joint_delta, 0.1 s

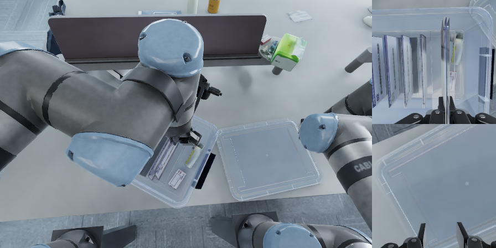R joints -98 -71 -132 -67 88 -169, 302 -490 166, 0 -4 -100, 33 94 -4, 41. L joints -123 -80 -106 -84 90 -2, 278 -32 287, 0 0 -100, -52 -86 0, 7. Camera 107 -30 757, 41 -7 -91, -7 -100 4

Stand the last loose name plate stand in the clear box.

R313321558621523126475 L497503500498500495493
